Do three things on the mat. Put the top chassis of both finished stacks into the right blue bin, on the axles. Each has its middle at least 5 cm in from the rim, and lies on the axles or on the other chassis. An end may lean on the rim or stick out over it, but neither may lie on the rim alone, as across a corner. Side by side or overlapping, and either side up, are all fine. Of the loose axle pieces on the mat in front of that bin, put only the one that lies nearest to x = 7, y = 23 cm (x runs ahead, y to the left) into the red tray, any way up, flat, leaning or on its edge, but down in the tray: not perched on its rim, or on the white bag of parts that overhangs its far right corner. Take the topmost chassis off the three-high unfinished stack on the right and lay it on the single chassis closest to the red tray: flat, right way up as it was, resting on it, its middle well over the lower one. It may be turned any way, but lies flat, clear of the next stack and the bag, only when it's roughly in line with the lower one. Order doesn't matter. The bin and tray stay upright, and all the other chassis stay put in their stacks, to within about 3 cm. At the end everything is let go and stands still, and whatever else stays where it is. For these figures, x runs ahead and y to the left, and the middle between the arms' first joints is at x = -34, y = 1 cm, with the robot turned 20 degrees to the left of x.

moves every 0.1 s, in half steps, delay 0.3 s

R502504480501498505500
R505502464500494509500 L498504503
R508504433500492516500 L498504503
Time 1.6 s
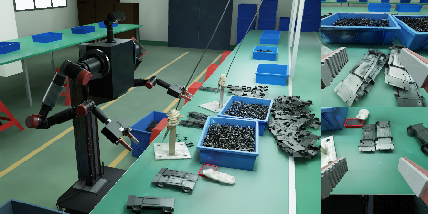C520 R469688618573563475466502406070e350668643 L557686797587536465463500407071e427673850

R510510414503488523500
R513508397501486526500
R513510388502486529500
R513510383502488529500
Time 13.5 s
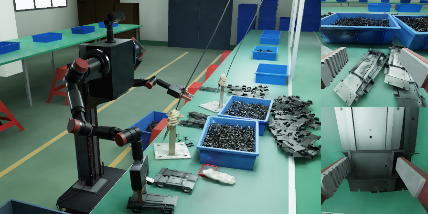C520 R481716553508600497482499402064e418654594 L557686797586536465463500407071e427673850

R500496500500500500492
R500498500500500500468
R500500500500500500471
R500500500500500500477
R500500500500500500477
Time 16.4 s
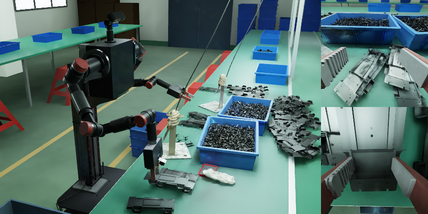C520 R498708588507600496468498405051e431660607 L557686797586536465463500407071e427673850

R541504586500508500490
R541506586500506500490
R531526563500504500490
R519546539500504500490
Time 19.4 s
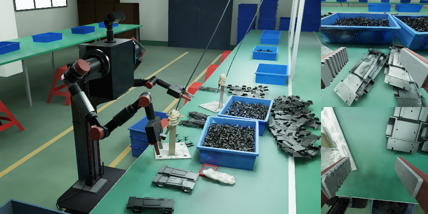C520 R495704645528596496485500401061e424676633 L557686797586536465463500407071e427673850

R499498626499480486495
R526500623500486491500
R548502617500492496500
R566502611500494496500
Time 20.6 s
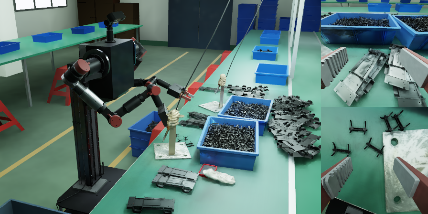C520 R527711711542591501502500400056e440667672 L557686797586536465463500407071e427673850

R533506519501504498500
R516502509
R503500502
hold
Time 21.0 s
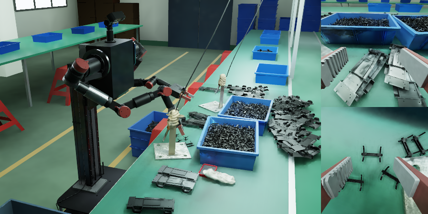C520 R537714716543590500499500400056e447661677 L557686797586536465463500407071e427673850

hold
R507520499500504500500
R517540498500506500500
R517542498
R516534500500502500500
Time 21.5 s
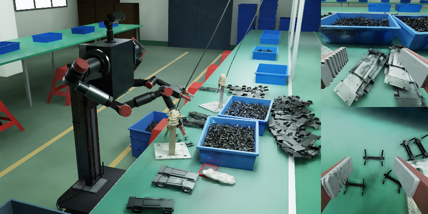C520 R538716716543590499498500400056e448659678 L557686797586536465463500407071e427673850

R512522500
R507512499
R503506499500500500460
R500500500500500500460
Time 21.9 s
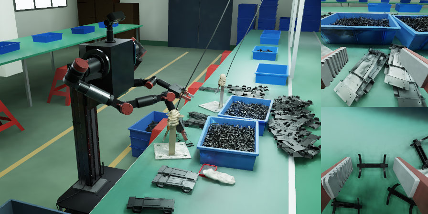C520 R541723716543590498496500400056e449658679 L557686797586536465463500407071e427673850

R500500500500500500460
R500500500500500500460
R500500500500500500460
R500500500500500500460
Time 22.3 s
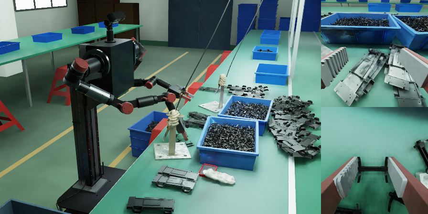C520 R542724716543590498496500400040e450657679 L557686797586536465463500407071e427673850

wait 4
R500478500
R500456500
R472444484500498500490
R444440468499496502490
R418458451499494502490
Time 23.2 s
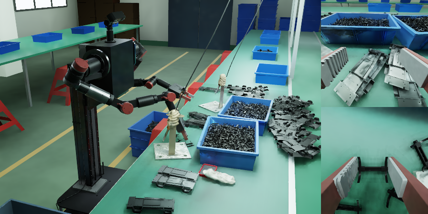C520 R542720716543590498495500400040e448659678 L557686797586536465463500407071e427673850

R397474439499494502490
R392480431501494503490
R396482427
R404486418499498502490
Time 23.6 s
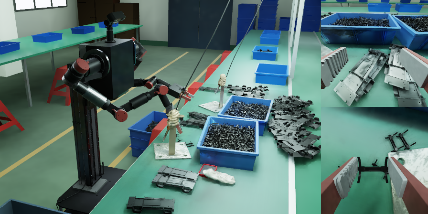C520 R526708706543590499499500400040e439668671 L557686797586536465463500407071e427673850

R411490410
R420494397
R428496392
R453498384497494498490
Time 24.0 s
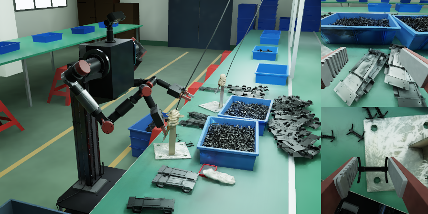C520 R505704689542591501502500400041e425678659 L557686797586536465463500407071e427673850

R476498376494488494490
R511496375490478490490
R541496383486470488490
R563496389486466485490
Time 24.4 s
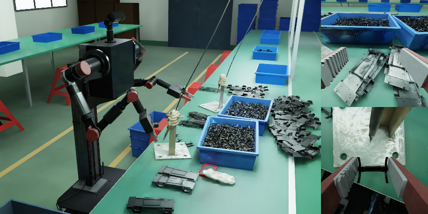C520 R495703661545589501511496401040e413680640 L557686797586536465463500407071e427673850

R575496396485462482490
R586500406485460482490
R594502416485460482490
R605504429484460479490
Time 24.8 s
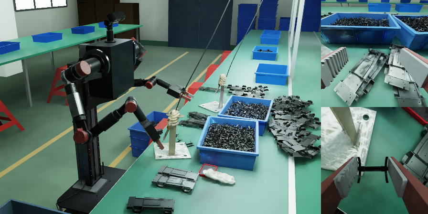C520 R507703641553584505534484407040e410677624 L557686797586536465463500407071e427673850

R612506442484458479490
R616510458485458482490
R618512471487460483490
R603510480488468484490
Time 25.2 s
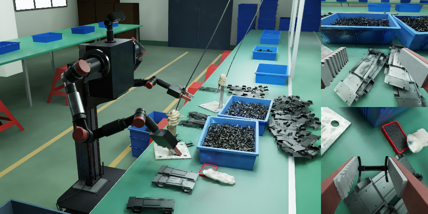C520 R532705623563576515561464429040e419670614 L557686797586536465463500407071e427673850

R588506488492474486490
R560506495493482492490
R540502498497488494490
R520500497499494497490
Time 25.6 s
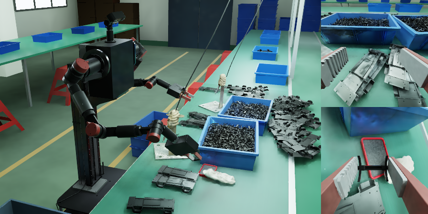C520 R553707619566571525571451449040e432664613 L557686797586536465463500407071e427673850

R504498500
hold
hold
hold
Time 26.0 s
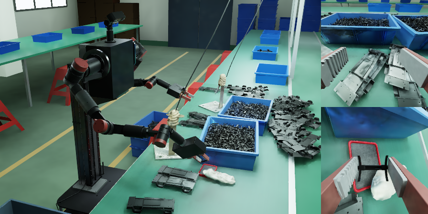C520 R557708619566570527572450452040e439661615 L557686797586536465463500407071e427673850

R513520505
R526538510
R525538512
R522534510
R517524507
R510512506
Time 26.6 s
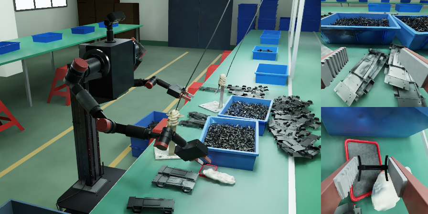C520 R561715621566570527572450453040e442660618 L557686797586536465463500407071e427673850

R503504502
hold
hold
hold
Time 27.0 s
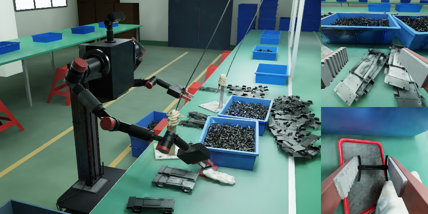C520 R562718622566570527572450453040e445659620 L557686797586536465463500407071e427673850

R502500501500500500514
R500500500500500500506
hold
hold
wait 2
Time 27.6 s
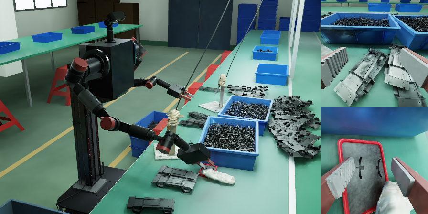C520 R563718622566570527572450452047e444659620 L557686797586536465463500407071e427673850

hold
R490484497
R481468494
R467448486
R455432481
R456434480498500499523
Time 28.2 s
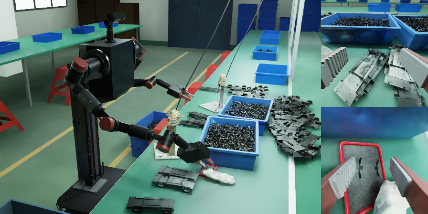C520 R560712621567570527572450452047e441660617 L557686797586536465463500407071e427673850

R458440481498500499523
R472456484500500500514
R483472490
R491486495
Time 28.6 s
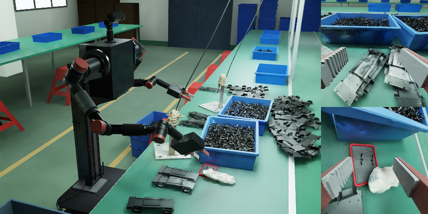C520 R552699618567569527572449452067e435661612 L557686797586536465463500407071e427673850

hold
hold
hold
L503508506501506505500
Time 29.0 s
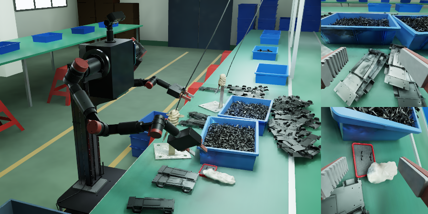C520 R550695616567569526572449453069e433661609 L557686797586536465463500407071e429673852

L505516515506512510500
L509528528511522518500
L511538536511528525500
L515544543514534529500
L516548548516538532500e666332666
